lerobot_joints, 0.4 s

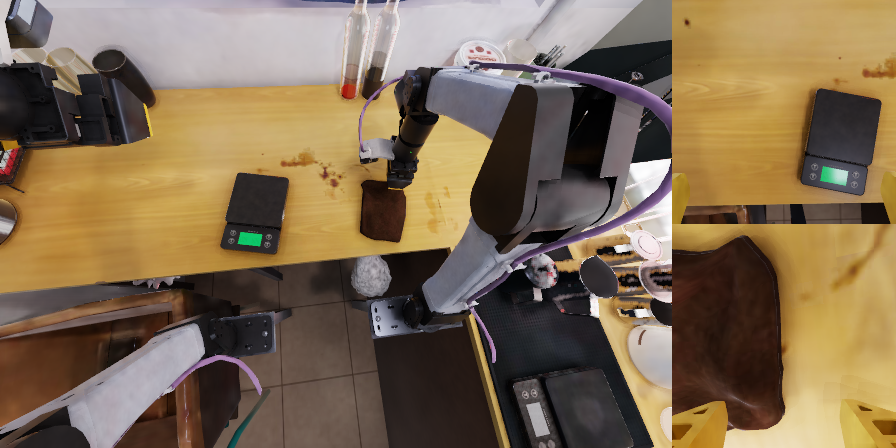R joints -1 113 79 -61 -2 -80, 340 -213 36, -8 3 -100, 98 -19 -9, 52. L joints 12 77 99 -83 7 10, 278 249 310, 49 -2 -87, -1 -100 2, 93. Camera 55 -2 544, 31 -9 -95, -11 -99 6
{"right_j1.pos": -1.3, "right_j2.pos": 112.8, "right_j3.pos": 79.2, "right_j4.pos": -61.2, "right_j5.pos": -1.5, "right_j6.pos": -80.3, "right_grip.pos": 56, "left_j1.pos": 11.8, "left_j2.pos": 77.1, "left_j3.pos": 98.6, "left_j4.pos": -82.7, "left_j5.pos": 6.9, "left_j6.pos": 10.1, "left_grip.pos": 100}

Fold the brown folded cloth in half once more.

{"right_j1.pos": -1.2, "right_j2.pos": 114.7, "right_j3.pos": 79.8, "right_j4.pos": -63.3, "right_j5.pos": -1.5, "right_j6.pos": -81.5, "right_grip.pos": 56, "left_j1.pos": 11.8, "left_j2.pos": 77.1, "left_j3.pos": 98.6, "left_j4.pos": -82.7, "left_j5.pos": 6.9, "left_j6.pos": 10.1, "left_grip.pos": 100}
